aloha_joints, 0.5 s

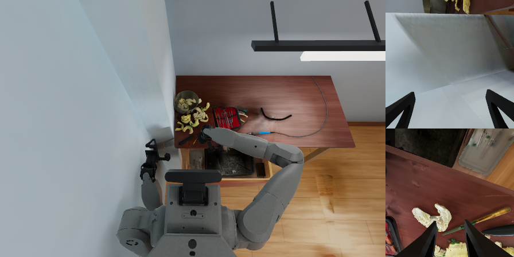R joints -68 -42 89 108 44 40 72, 526 -61 45, 21 3 -98, -36 93 -5, 35. L joints -25 -10 9 -139 -90 -14 46, 443 248 126, 92 -1 -39, -39 1 -92, 89. Camera 5 -11 1278, 43 2 -90, 2 -100 -2
[-0.439, -0.173, 0.154, -2.426, -1.570, -0.247, 0.797, 0.99, -1.182, -0.733, 1.550, 1.893, 0.760, 0.702, 1.251, 0.38]

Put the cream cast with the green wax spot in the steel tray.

[-0.439, -0.173, 0.154, -2.426, -1.570, -0.247, 0.797, 0.99, -1.225, -0.747, 1.599, 1.897, 0.781, 0.731, 1.203, 0.39]
